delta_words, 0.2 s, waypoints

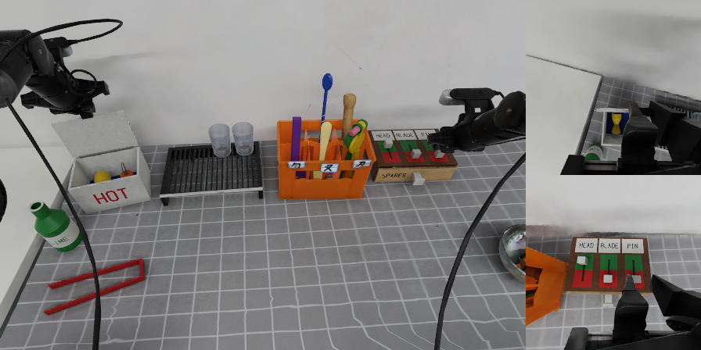R 391 489 513, -1 82 57, 100 0 0, 34. L -381 380 532, -14 83 54, 97 0 25, 22. Camera 589, -3 75 66, 100 3 0

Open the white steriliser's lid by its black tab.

R right 0 close 1 L left 3 away 9 tipaway 1 close 5
